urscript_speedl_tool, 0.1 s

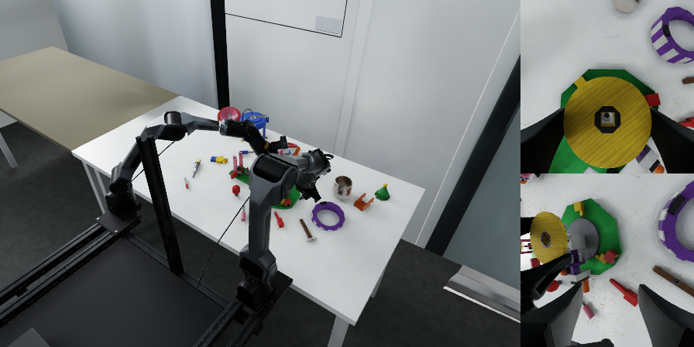R 132 813 905, -19 89 42, 61 44 -66, 59. L 74 843 1037, 48 87 5, 10 0 -99, 87. Camera 948, 0 63 77, 100 -1 0

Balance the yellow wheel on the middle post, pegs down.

speedl(in_tool([0.000, 0.000, 0.000, 0.00, 0.00, 0.00]), a=5) # right
rq_move(104) # right
speedl(in_tool([-0.007, 0.000, 0.005, 0.00, 0.00, 0.00]), a=5) # left
rq_move(63) # left
